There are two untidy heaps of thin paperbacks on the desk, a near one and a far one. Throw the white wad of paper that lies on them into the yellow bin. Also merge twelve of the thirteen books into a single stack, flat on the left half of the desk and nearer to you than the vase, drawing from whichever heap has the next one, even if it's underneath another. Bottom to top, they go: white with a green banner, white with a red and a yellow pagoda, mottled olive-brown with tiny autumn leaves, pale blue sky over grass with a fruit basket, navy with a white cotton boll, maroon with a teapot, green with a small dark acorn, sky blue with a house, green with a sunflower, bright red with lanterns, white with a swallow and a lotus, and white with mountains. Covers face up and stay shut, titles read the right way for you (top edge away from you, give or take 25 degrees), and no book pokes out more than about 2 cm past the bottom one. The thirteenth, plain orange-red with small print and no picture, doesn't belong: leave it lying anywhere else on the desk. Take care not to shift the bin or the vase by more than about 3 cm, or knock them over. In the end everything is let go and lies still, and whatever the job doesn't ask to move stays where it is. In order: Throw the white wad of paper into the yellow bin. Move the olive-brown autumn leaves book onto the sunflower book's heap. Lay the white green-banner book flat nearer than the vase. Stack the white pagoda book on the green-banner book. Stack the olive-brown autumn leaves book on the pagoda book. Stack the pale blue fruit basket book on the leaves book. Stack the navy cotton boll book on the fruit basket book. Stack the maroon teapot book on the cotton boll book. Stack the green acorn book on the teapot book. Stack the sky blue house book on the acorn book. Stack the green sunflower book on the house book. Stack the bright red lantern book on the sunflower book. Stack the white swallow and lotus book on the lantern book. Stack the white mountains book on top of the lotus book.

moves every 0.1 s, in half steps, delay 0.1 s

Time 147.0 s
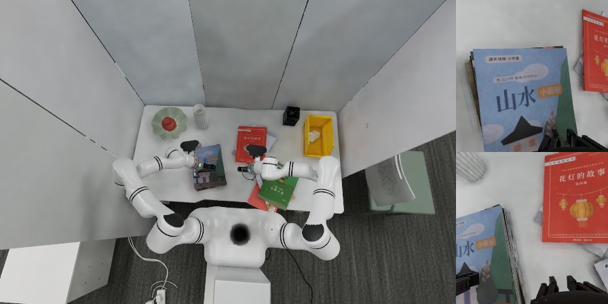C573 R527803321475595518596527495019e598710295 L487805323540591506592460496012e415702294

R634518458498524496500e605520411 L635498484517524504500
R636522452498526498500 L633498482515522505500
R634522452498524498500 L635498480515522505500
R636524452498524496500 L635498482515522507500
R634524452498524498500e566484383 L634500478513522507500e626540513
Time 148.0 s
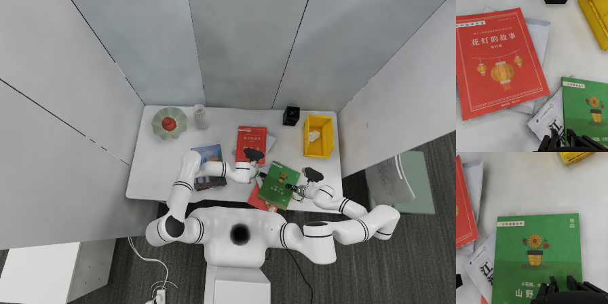C573 R588813299483596524588525459019e633704250 L550808318534592517588475460012e469716304

R537514484498508498500e501504474 L536536482502506500500
R509508493 L513520493
R503506494 L508504495
hold
hold
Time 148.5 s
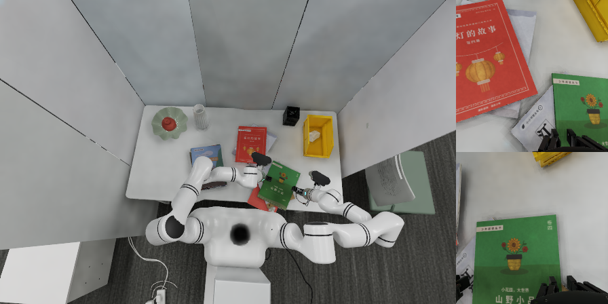C573 R594816297485596524586524455019e634703245 L556815316535592518587476456012e478720300

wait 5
R502504502 L500506500
R502508502 L500510500
R498510502 L500514496
R496512502 L498516496
R496512502500498500500 L498516496498498500500e506492503
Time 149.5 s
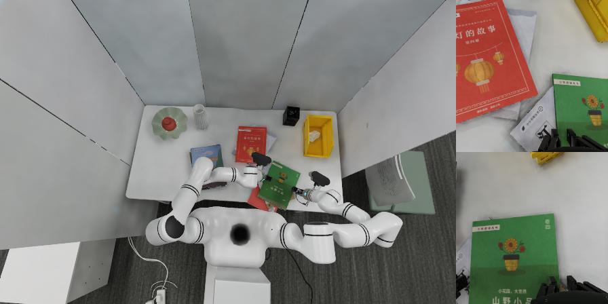C573 R595818296486596524586524455019e634704245 L557816316535592518587476456012e478720300

R496510502 L498514496e507488505
R496510504 L502510500
R498510504500498498500 L498512502
R496506504 L500510496
R496504504 L499508494
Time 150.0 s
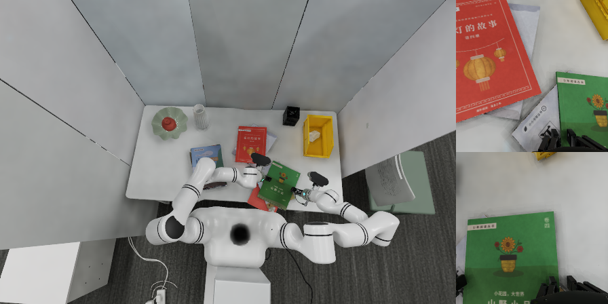C573 R594820296486596523586523455019e633706246 L556819317535592518587476457012e479719299

R498504502 L498508496
R498504502 L498510498e502492504
R498504502 L498508496e504492504
R500500500 L500500500
R500500500 L500500500
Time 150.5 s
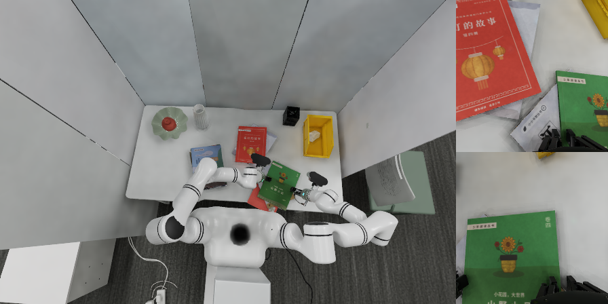C573 R594821297486596523586523455018e632707246 L557820316535592518587475457010e480719299

hold
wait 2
R500502500
R500504500
R500500500
hold
